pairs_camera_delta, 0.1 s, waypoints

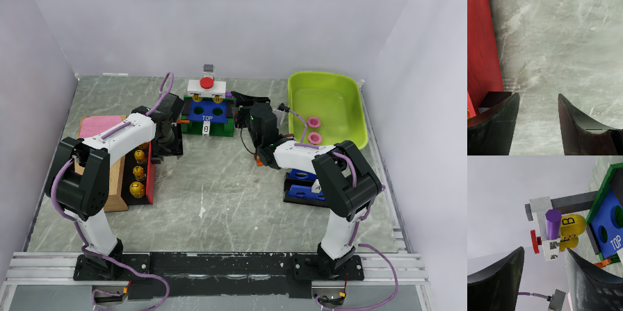R 6 -173 972, -22 -73 65, -6 67 74, 45. L -205 2 1003, -6 20 98, 99 -7 8, 44. Camera 946, 4 -51 -86

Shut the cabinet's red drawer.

R: position x=+6 y=+15 z=+0 rotation rx=-1.0 ry=+1.4 rz=-0.5 grip=+1 | L: position x=-53 y=+6 z=-9 rotation rx=-2.7 ry=+0.6 rz=+1.3 grip=-1
